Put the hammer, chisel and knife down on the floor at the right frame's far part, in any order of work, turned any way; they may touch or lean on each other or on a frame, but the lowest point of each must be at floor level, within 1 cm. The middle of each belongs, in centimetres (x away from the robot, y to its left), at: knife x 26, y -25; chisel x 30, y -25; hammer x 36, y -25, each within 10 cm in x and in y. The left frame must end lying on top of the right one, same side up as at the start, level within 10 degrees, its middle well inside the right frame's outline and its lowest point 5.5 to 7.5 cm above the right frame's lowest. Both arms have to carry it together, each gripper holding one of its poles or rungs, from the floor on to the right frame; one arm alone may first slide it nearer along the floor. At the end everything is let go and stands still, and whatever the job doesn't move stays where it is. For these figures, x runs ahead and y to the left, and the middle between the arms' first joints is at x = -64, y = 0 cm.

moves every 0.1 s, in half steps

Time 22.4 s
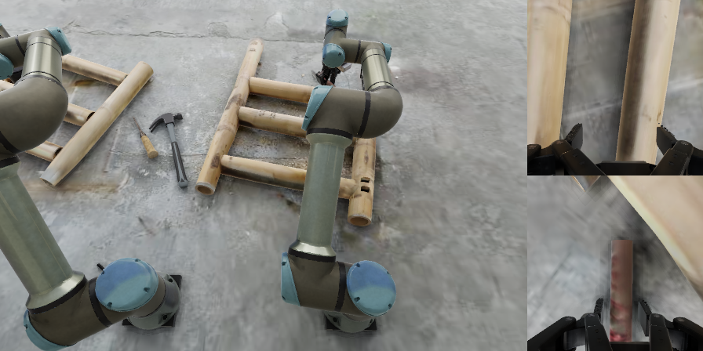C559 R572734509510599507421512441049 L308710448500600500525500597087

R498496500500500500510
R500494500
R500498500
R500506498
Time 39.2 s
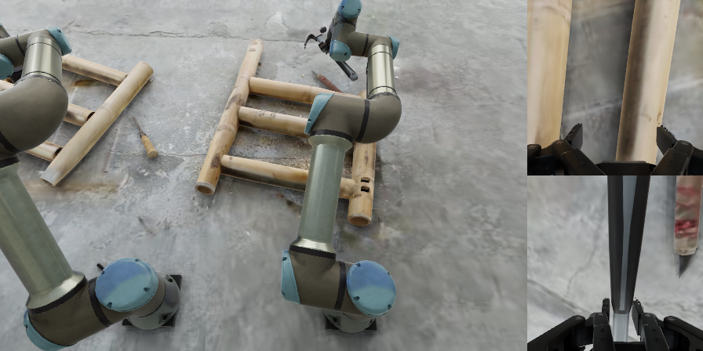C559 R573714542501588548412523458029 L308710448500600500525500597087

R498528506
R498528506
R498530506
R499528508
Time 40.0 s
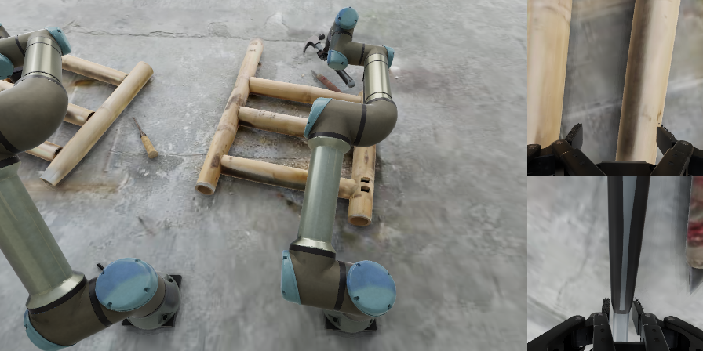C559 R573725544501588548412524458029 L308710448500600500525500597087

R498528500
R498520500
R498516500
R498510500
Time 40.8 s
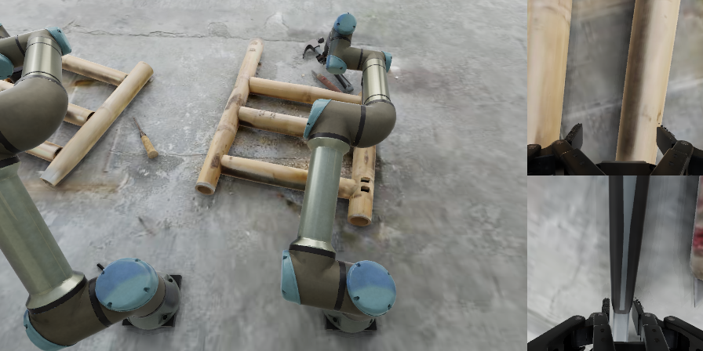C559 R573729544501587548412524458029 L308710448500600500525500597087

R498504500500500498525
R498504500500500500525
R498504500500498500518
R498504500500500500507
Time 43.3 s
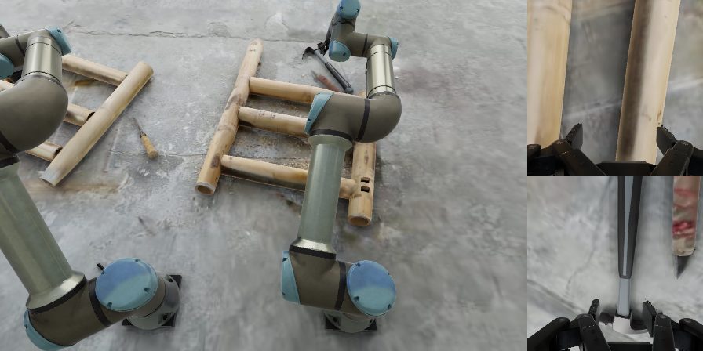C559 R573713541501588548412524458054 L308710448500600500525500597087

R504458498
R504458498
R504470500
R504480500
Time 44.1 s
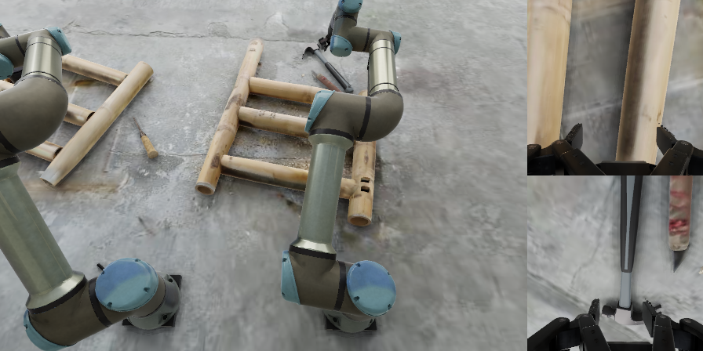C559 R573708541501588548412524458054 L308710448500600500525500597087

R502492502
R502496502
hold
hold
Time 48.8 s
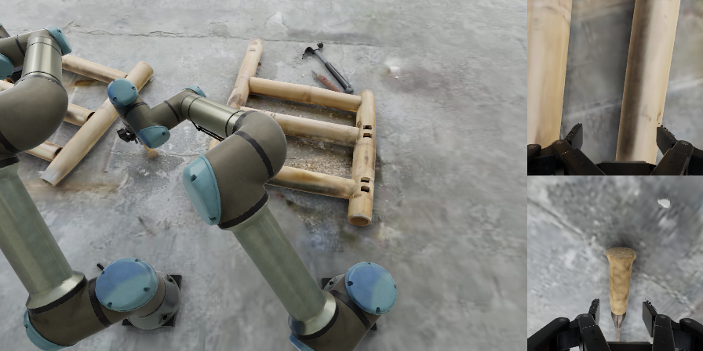C559 R394725426484595526415500447054 L308710448500600500525500597087

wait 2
R500506500
R500514502
R500518500
R500520500
R500518498
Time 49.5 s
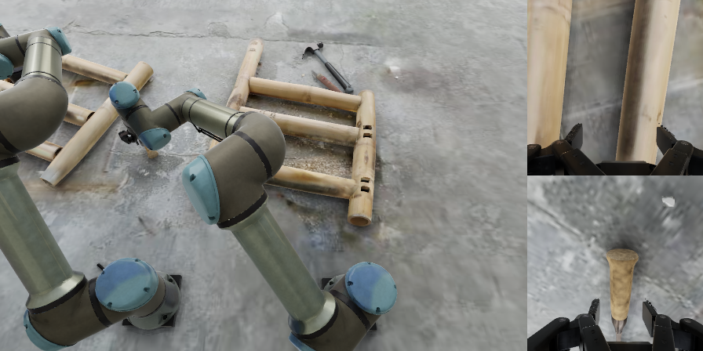C559 R394728426484595526415500447054 L308710448500600500525500597087

R500520500
R500518500
R500520500
R500520498
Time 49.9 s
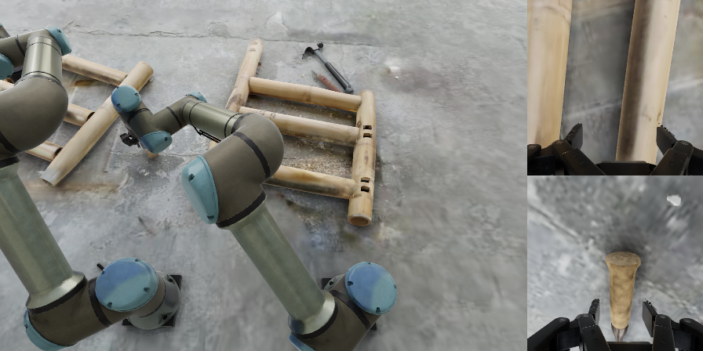C559 R394731426484595526415500447054 L308710448500600500525500597087

R500520498
R500516500
R500512500
R500506500
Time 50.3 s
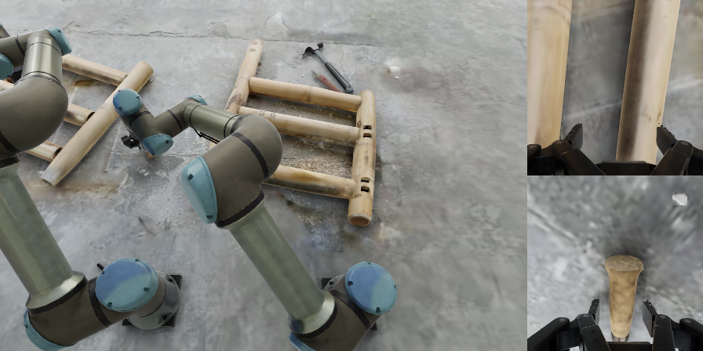C559 R394734426484595526415500447054 L308710448500600500525500597087

hold
R500500498500500500460
R500500498500500500460
R500500500500500500460
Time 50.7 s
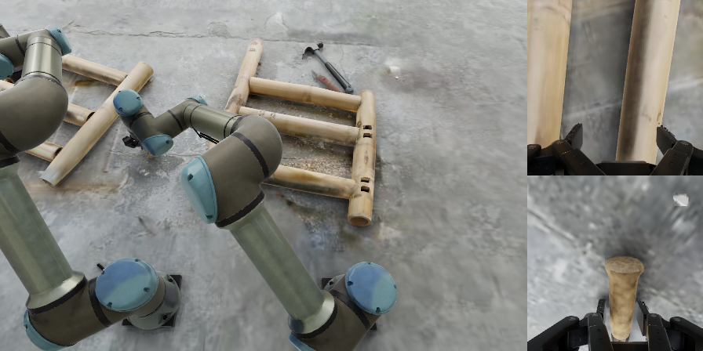C559 R394734426484595526415500447034 L308710448500600500525500597087

R500498500500500500461
R500498500500500500471
R500498500500500500471
R500498500500500500471
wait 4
R498486500
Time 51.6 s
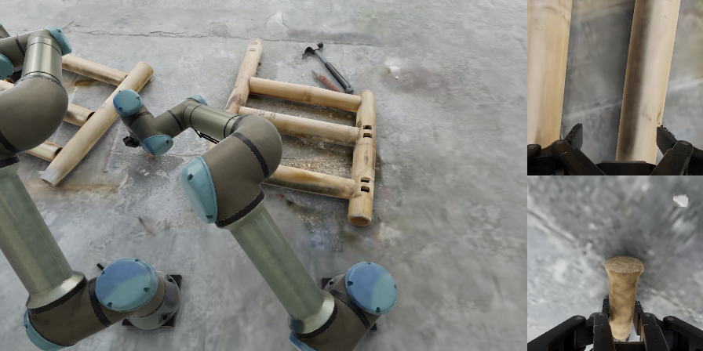C559 R394734426484595526415500447028 L308710448500600500525500597087

R498474500
R498464500
R500464500
R500464500
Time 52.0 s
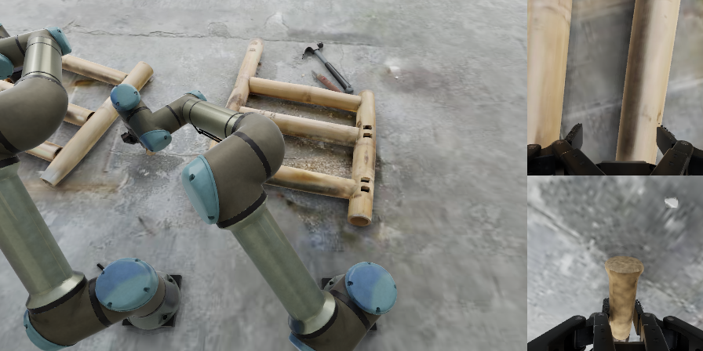C559 R394728426484595526415500447028 L308710448500600500525500597087

R498474502
R498474502
R498472500
R500466500
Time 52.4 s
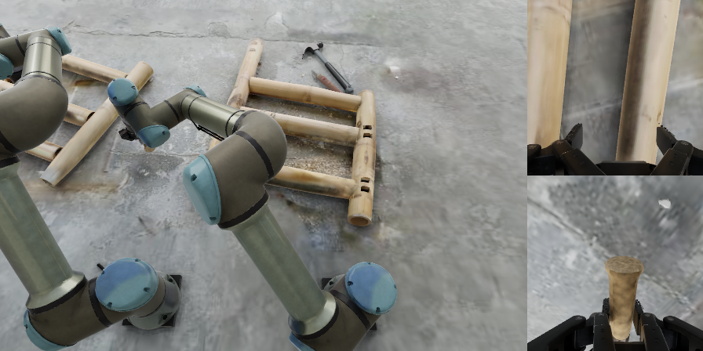C559 R394724426484595526415500447028 L308710448500600500525500597087

R498466500
R498466500
R498474500
R498472500
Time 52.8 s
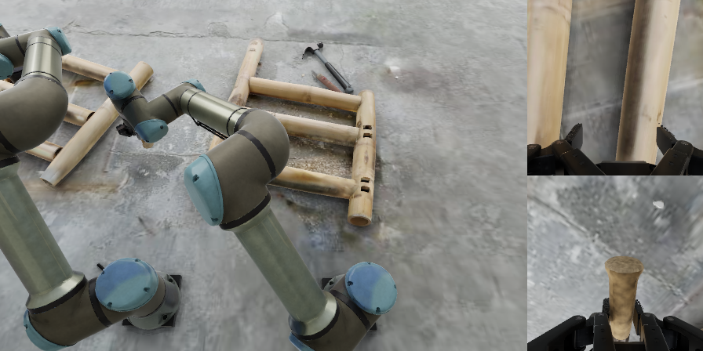C559 R394718426484595526415500447028 L308710448500600500525500597087

R498472500
R498464500
R500466500
R500464500
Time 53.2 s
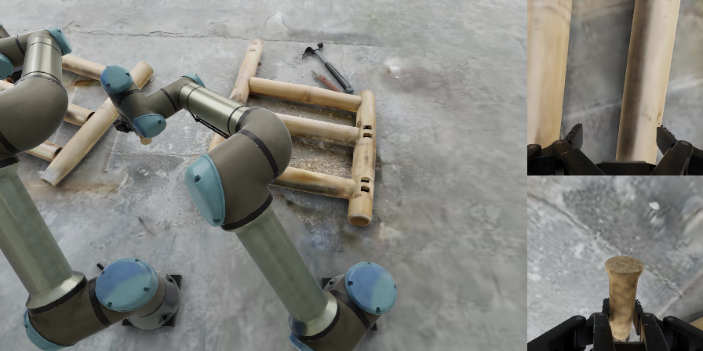C559 R394713426484595526415500447028 L308710448500600500525500597087

R498474500
R498486500
hold
hold
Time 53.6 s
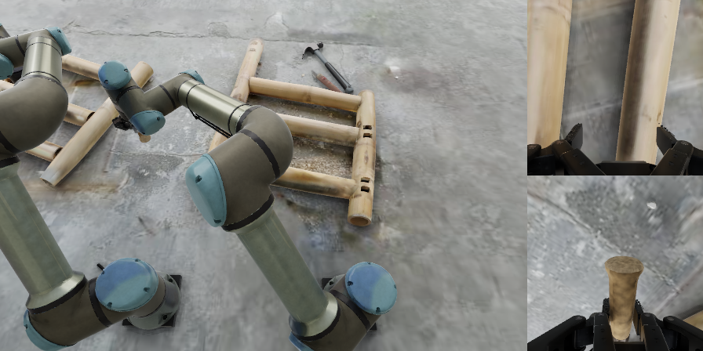C559 R394710426484595526415500447028 L308710448500600500525500597087

hold
R516500523500504500490
R561500583500518500490
R632498670500536500490
R709504740500554500490
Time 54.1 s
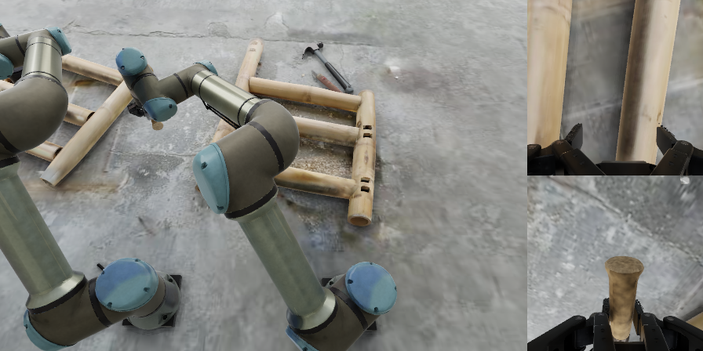C559 R409709446488595528408500460028 L308710448500600500525500597087

R656506670500538500490
R699506683500546500490
R769506708498556500490
R741506682498550498490
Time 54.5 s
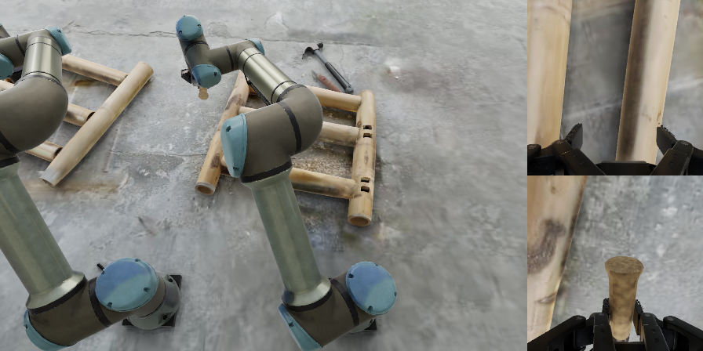C559 R451709483497595531400500492028 L308710448500600500525500597087

R761508658498550498490
R807506650500556500490
R773506629500548500490
R752506591500544500490
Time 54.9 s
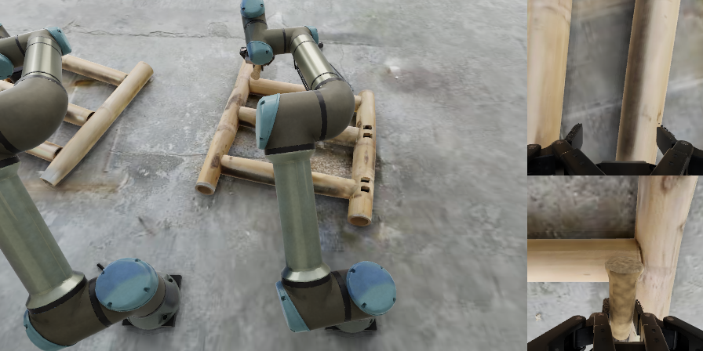C559 R499709507507595530402500522028 L308710448500600500525500597087

R755506574500544500490
R724506563500538500490
R661508533500526500490
R604508518500516500490
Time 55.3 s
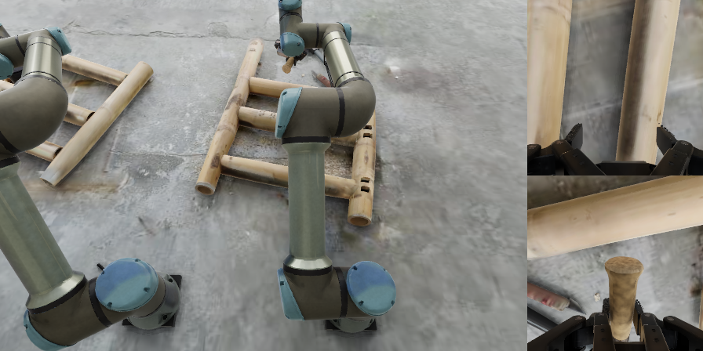C559 R535710517513595528409500542028 L308710448500600500525500597087

R589506515500514498490
R520506502
R502506500
R498506500
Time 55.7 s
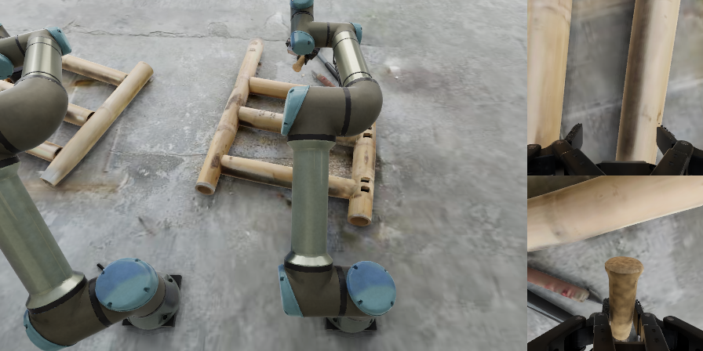C559 R542710518515595528411500546028 L308710448500600500525500597087

R498506500
R498506500
R498504500
hold
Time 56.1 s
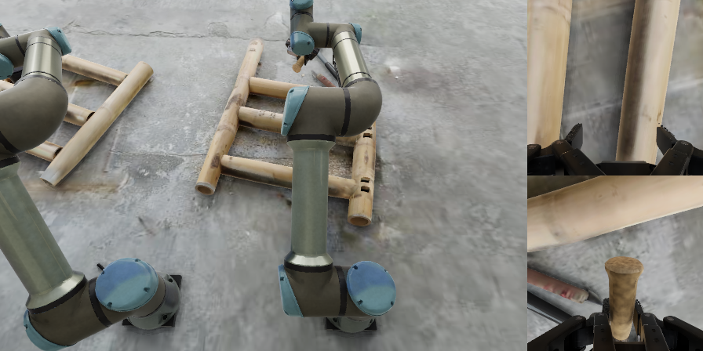C559 R542710518515595528411500546028 L308710448500600500525500597087

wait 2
R500512502
R500524504
R500532506
R500534506
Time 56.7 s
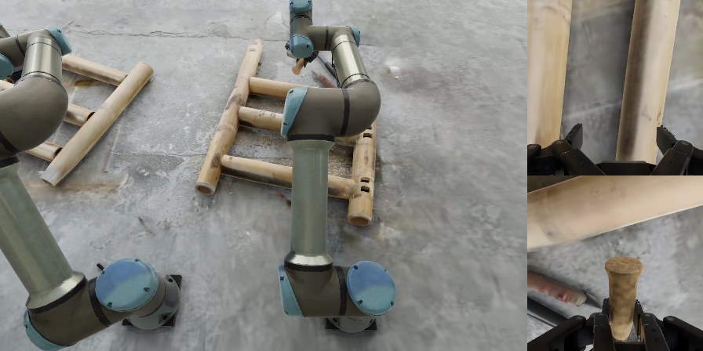C559 R542714519515595528411500546028 L308710448500600500525500597087

R500532506
R500532506
R500528506
R500530506
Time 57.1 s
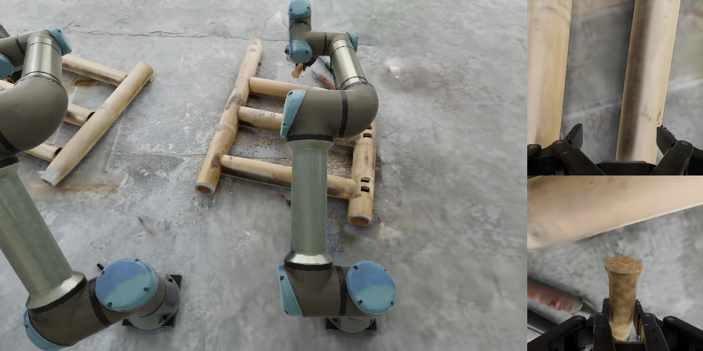C559 R542720520515595527411500546028 L308710448500600500525500597087

R500532506
R500530506
R500528504
R500528502
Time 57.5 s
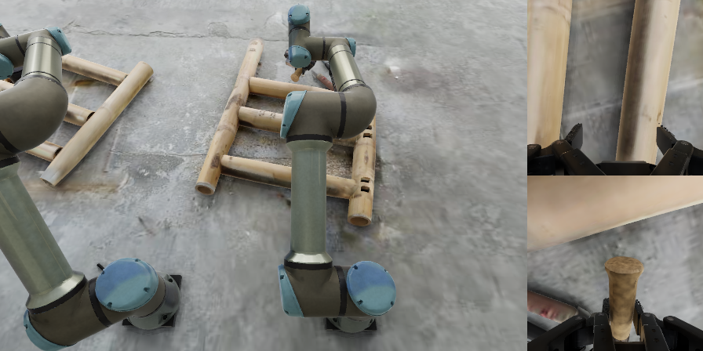C559 R542725521515595528411500546028 L308710448500600500525500597087

R500532500
R500536500
R500526500
R500520500
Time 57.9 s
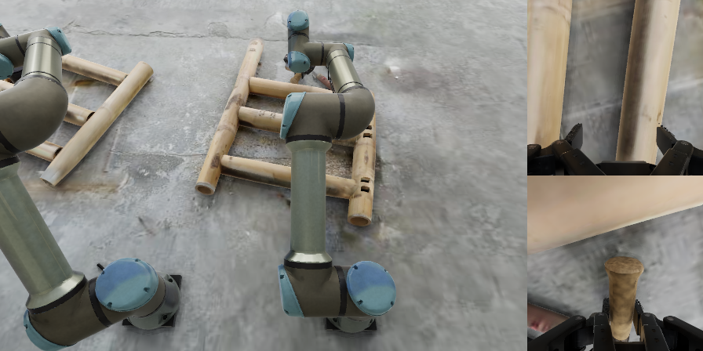C559 R542730521515595528411500546028 L308710448500600500525500597087

R500514498
R500514498
R500512498
R500510500
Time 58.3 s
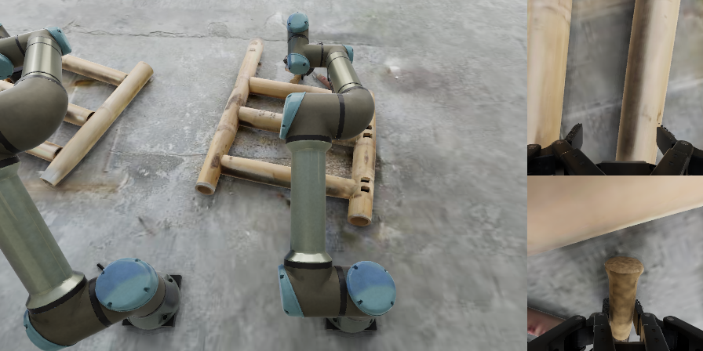C559 R542732521515595528411500546028 L308710448500600500525500597087

R502510498
R502510498498500500525
R502508498498500500525
R502508498498500500525
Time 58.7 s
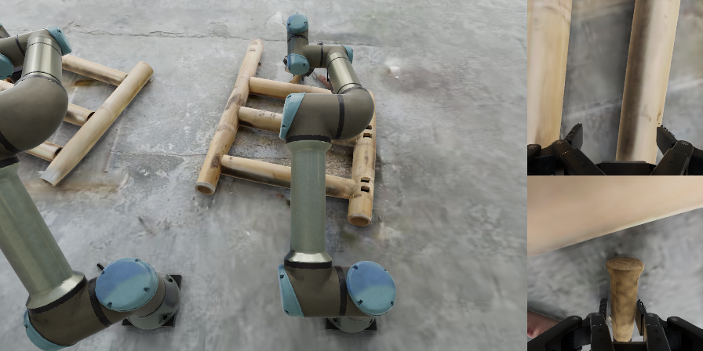C559 R542733521515595527411500546034 L308710448500600500525500597087

R502504500500500502519
R502500500500500502508
hold
R502496500
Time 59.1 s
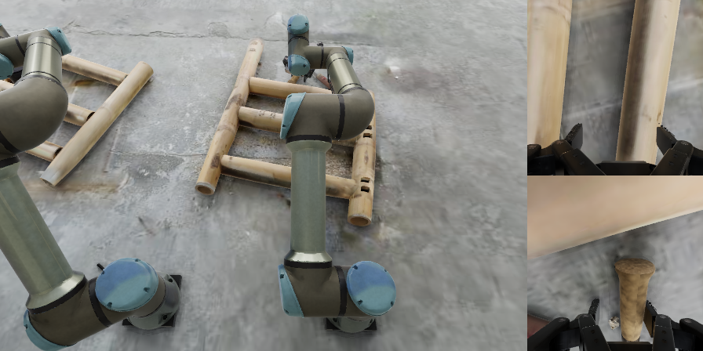C559 R542734520514595527411500546054 L308710448500600500525500597087

R502494502
R500494502
R500496502
hold
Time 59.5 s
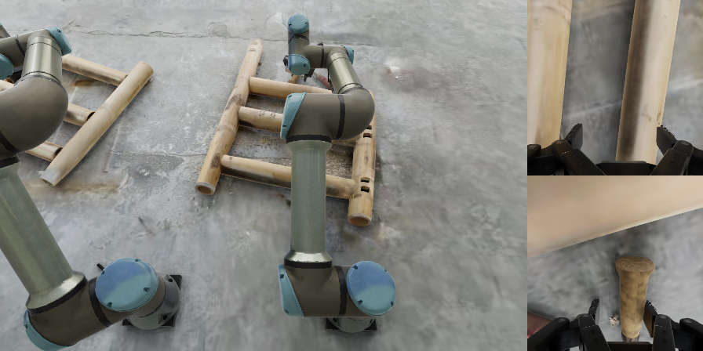C559 R542733521514595527411500546054 L308710448500600500525500597087

hold
R500488498500500500534
R500476496500500500534
R500468496500500500533
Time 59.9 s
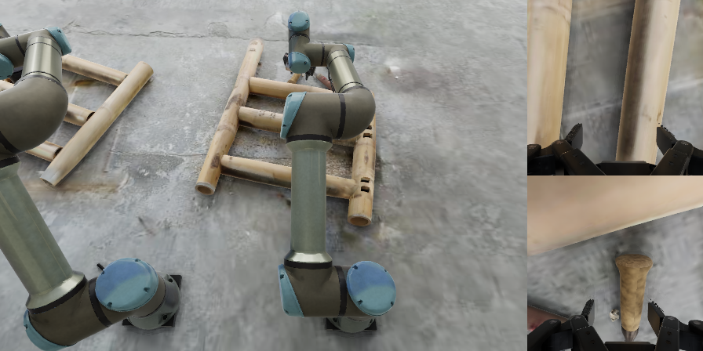C559 R542730521514595527411500546072 L308710448500600500525500597087

R500472496500500500522
R500472496500500500510
R500468496
R500470494
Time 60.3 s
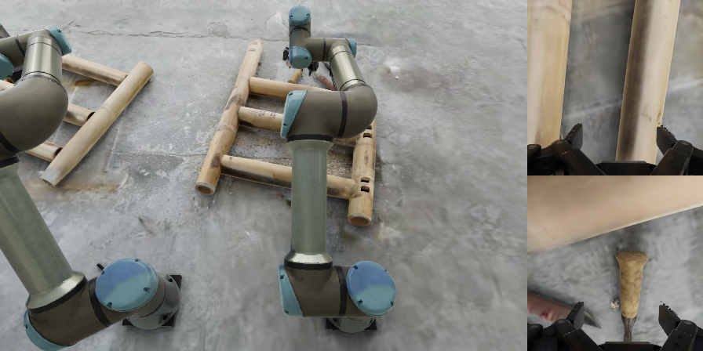C559 R542724520514595528411500546087 L308710448500600500525500597087

R500474494
R500474494
R500472496
R500470496
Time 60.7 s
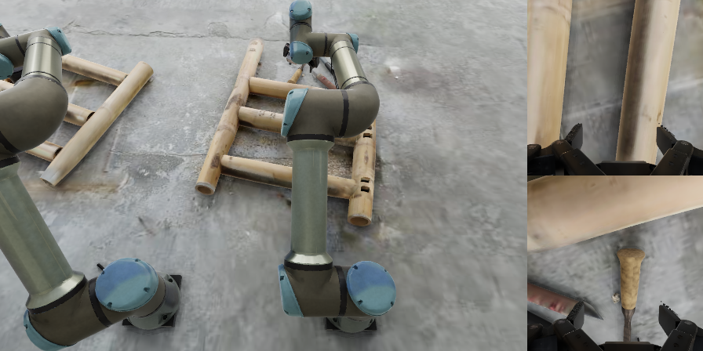C559 R542719519514595527411500546087 L308710448500600500525500597087

R500470496
R500470496
R500468496
R500468496
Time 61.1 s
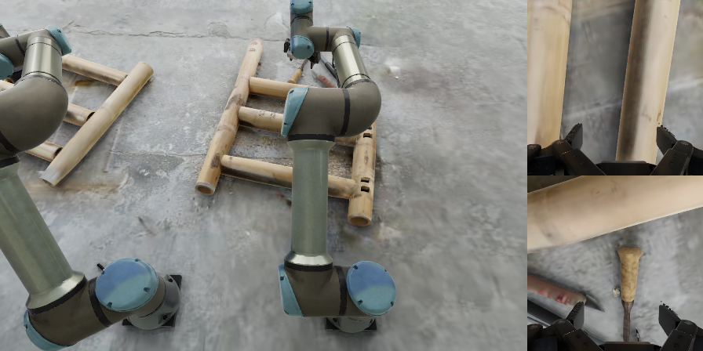C559 R542713518514595527411500546087 L308710448500600500525500597087

R500470496
R500482498
R500494500
hold
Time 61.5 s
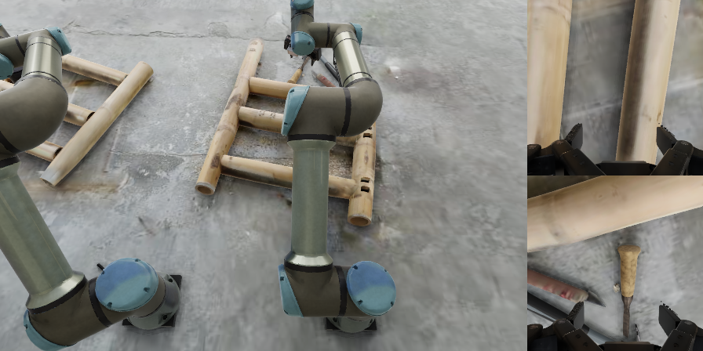C559 R542710518514595527411500546087 L308710448500600500525500597087

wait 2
L528508504500504500500
L593524513500512500500
L652538514500520500500
L641532509500518500500
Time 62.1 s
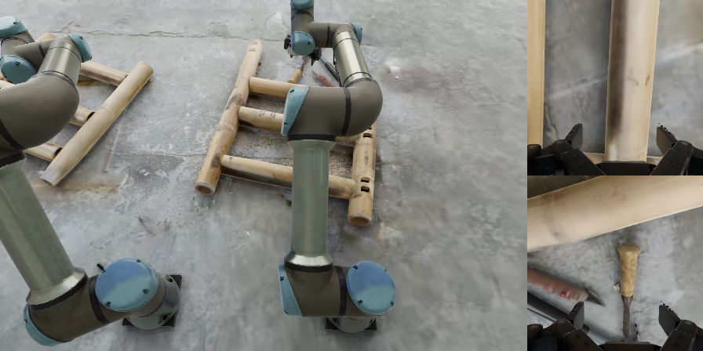C559 R542710518514595528411500546087 L325715450500600500533500594087

L574516502500510500500
L520502502
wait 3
L500506500
L500512500
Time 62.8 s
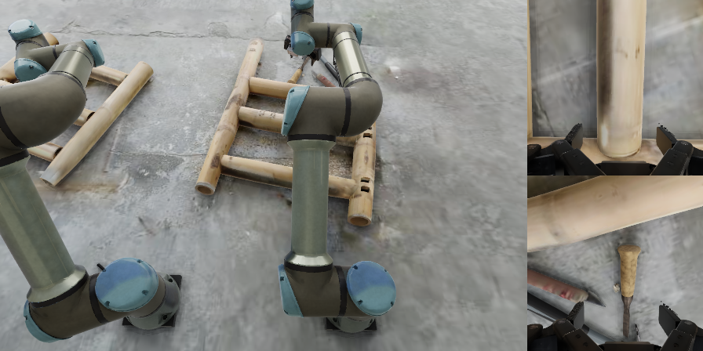C559 R542710518514595527411500546087 L331716450500600500535500594087

L500520500
L500526498
L500528498
L500526498
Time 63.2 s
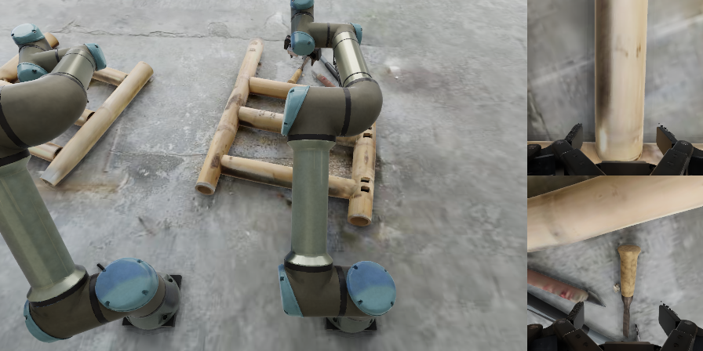C559 R542710518514595527411500546087 L331720450500600500535500594087

L500526498
L502526498
L502528498
L500526498
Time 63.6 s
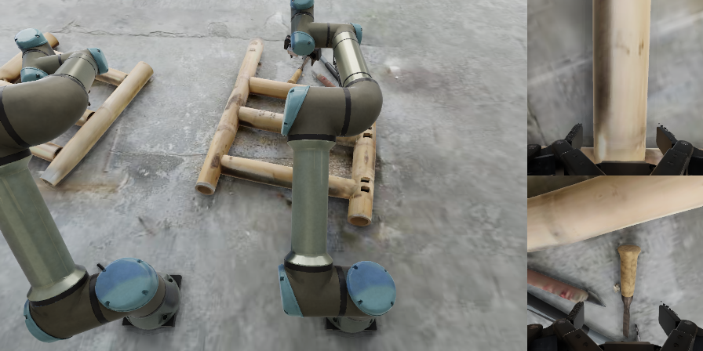C559 R542710518514595527411500546087 L331723450500600500535500594087

L500526498
L502526498
L502528496
L502528498
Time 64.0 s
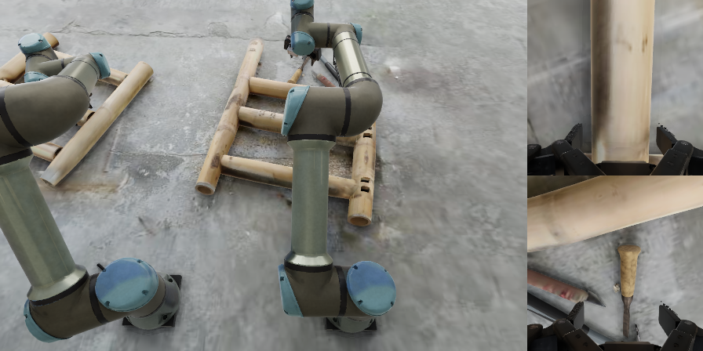C559 R542710518514595527411500546087 L331727450500600500535500594087

L500526498
L500526498
L502526498
L502526496
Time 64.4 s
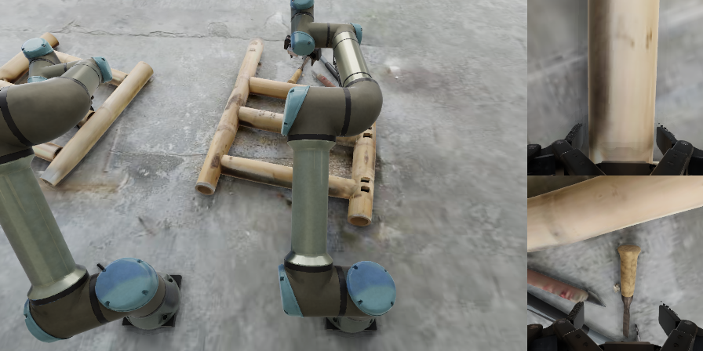C559 R542710518514595527411500546087 L331731450500600500535500594087

L502522498
L502518498
L500512498
L500506498
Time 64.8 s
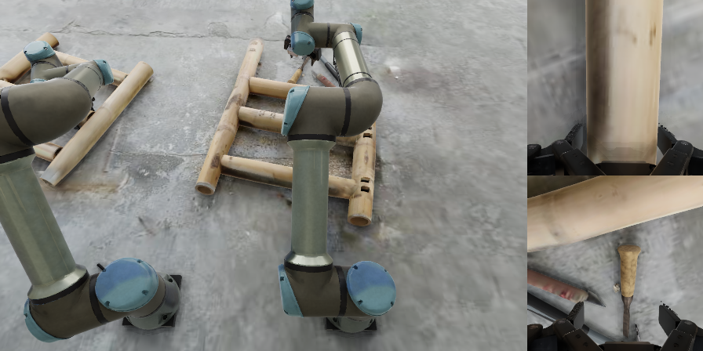C559 R542710518514595527411500546087 L331733450500600500535500593087

L502506498
L502506498
L502504498498500500460
L500504498500500500460
L500502498500500500460
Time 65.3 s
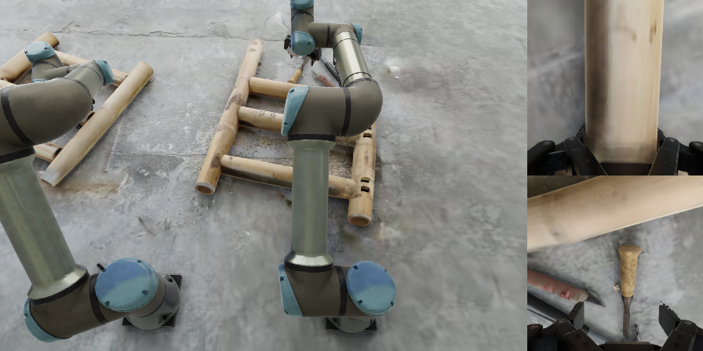C559 R542710518514595527411500546087 L331734450500600500536500593071

L498500500500500500460
L498498498500500500460
L498498500500500500460
hold
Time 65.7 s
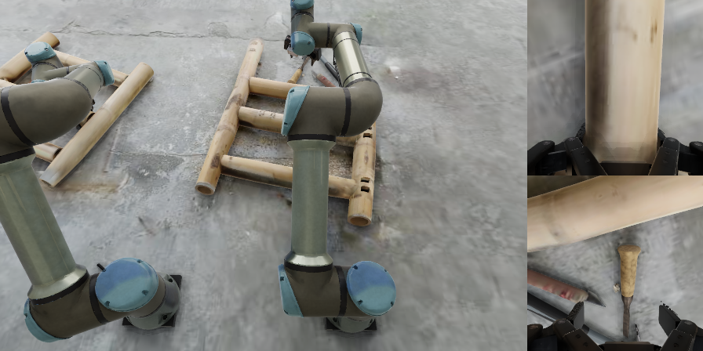C559 R542710518514595527411500546087 L331734450500600500536500593071

L498496498
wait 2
L498492500
L498488500
L500484500
L504482500
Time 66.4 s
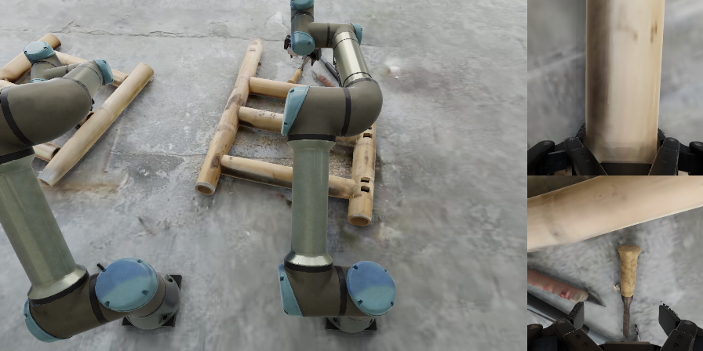C559 R542710518514595527411500546087 L331733449500600499536501593071

L510480499
L516484499
L526490498
L532492497
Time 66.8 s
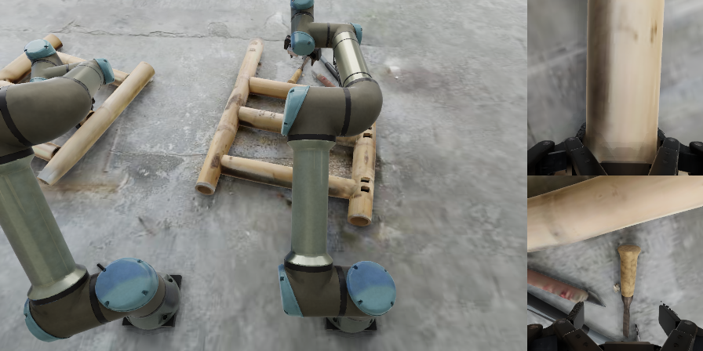C559 R542710518514595527411500546087 L334731448500600499536501593071

L536494495
L538494495
L534494495
L534494497
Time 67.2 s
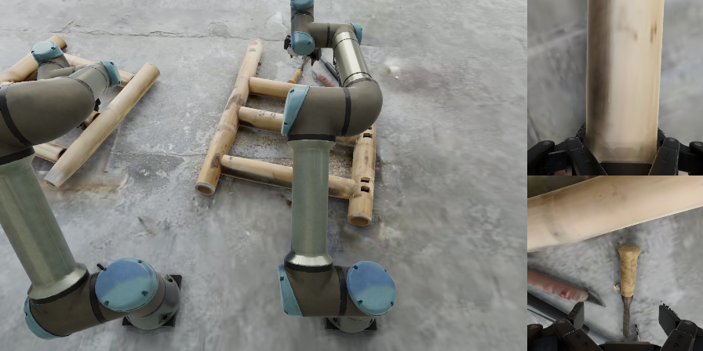C559 R542710518514595527411500546087 L339731446500600499536501593071

L534494497
L536494497
L536494495
L532494495
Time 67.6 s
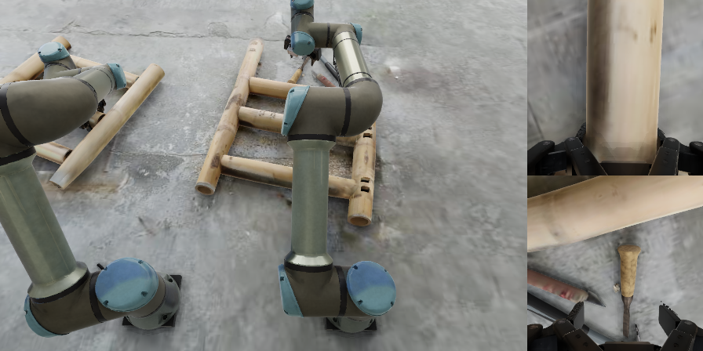C559 R542710518514595527411500546087 L345731445500600499536501593071

L534494495
L534494495
L538496495
L536496495
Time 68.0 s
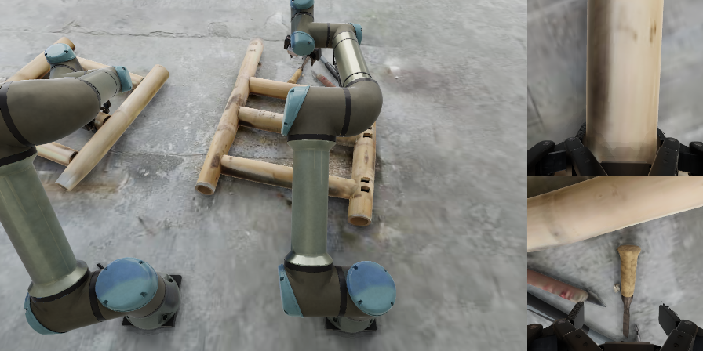C559 R542710518514595527411500546087 L350731443500600499535501593071

L534496497
L532494497
L534494497
L536494495
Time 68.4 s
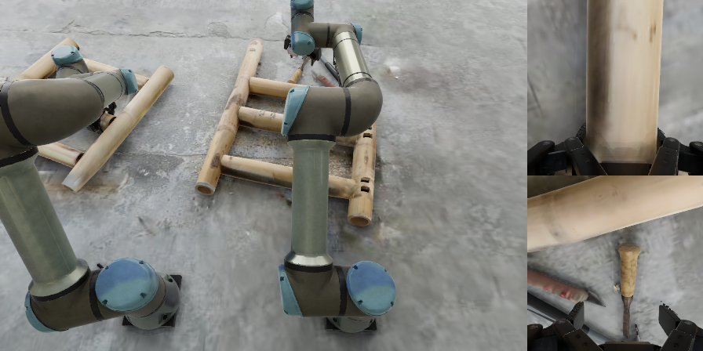C559 R542710518514595527411500546087 L355731442500600499535501593071

L538494495
L534494495
L534496495
L534496495
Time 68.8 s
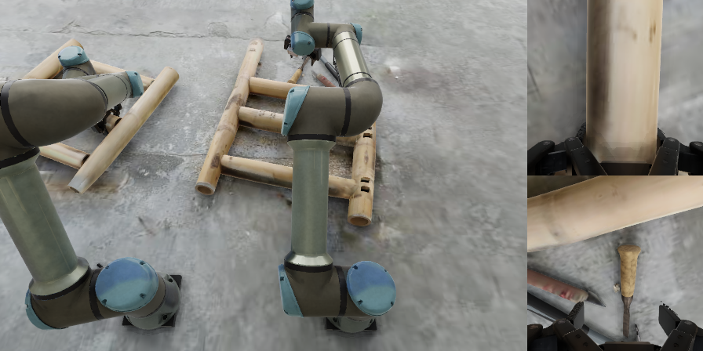C559 R542710518514595527411500546087 L361730440500600499536501593071

L536496495
L536494495
L534494495
L530500498
